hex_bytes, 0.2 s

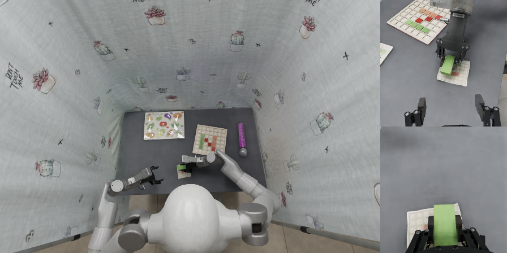R -62 1251 216, -76 65 -9, -7 5 100, 28. L -195 1126 157, 73 58 36, 45 0 -89, 71. Camera 1294, -1 93 37, 100 1 0

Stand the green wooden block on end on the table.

8077F976576D7E6982FFF800800800800800800000
